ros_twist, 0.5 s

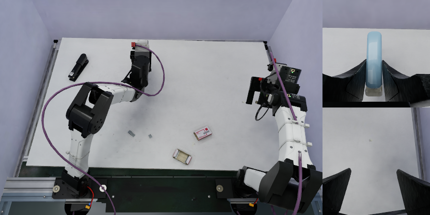R 301 -386 178, 67 -13 -73, -19 -98 0, 94. L 551 90 130, 99 4 -13, 4 -100 -3, 28. Camera -175 12 948, 49 -1 -87, 0 -100 1

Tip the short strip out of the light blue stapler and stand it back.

right_twist: {linear: {x: 0.000, y: 0.000, z: 0.000}, angular: {x: 0.00, y: 0.00, z: 0.00}}
right_gripper: {position: 0.094}
left_twist: {linear: {x: -0.070, y: 0.002, z: -0.099}, angular: {x: -0.01, y: 0.40, z: 0.00}}
left_gripper: {position: 0.000}
